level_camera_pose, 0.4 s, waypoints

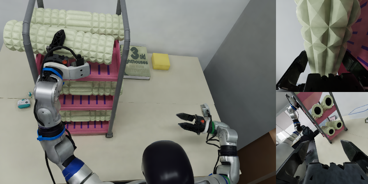R 316 758 452, -98 4 17, 16 58 80, 81. L -130 480 506, 4 -5 100, 1 100 5, 74. Camera 989, 15 79 59, 98 -19 0
R579690363402504517516558580081 L467620376504495600501600505074

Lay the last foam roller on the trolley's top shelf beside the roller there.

R579690363402503517516558580081 L478619378489501599500600499034
